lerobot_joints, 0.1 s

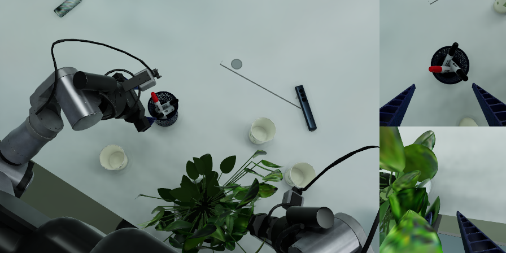R joints -29 -63 24 -132 -80 95 -31, 226 -190 168, -6 22 -97, 0 -97 -22, 45. L joints -9 39 1 -126 45 89 92, 372 239 149, 44 -24 -87, -49 -87 -1, 103. Camera 199 -11 1032, 20 12 -97, 52 -86 0
{"right_j1.pos": -29.2, "right_j2.pos": -62.7, "right_j3.pos": 24.3, "right_j4.pos": -131.5, "right_j5.pos": -79.9, "right_j6.pos": 95.4, "right_j7.pos": -31.1, "right_grip.pos": 43, "left_j1.pos": -9.3, "left_j2.pos": 39.0, "left_j3.pos": 0.6, "left_j4.pos": -126.1, "left_j5.pos": 44.7, "left_j6.pos": 88.8, "left_j7.pos": 92.1, "left_grip.pos": 100}

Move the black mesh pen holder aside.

{"right_j1.pos": -29.3, "right_j2.pos": -62.7, "right_j3.pos": 24.4, "right_j4.pos": -131.5, "right_j5.pos": -79.9, "right_j6.pos": 95.3, "right_j7.pos": -31.1, "right_grip.pos": 43, "left_j1.pos": -8.9, "left_j2.pos": 37.4, "left_j3.pos": -1.5, "left_j4.pos": -126.3, "left_j5.pos": 41.0, "left_j6.pos": 88.1, "left_j7.pos": 89.7, "left_grip.pos": 100}
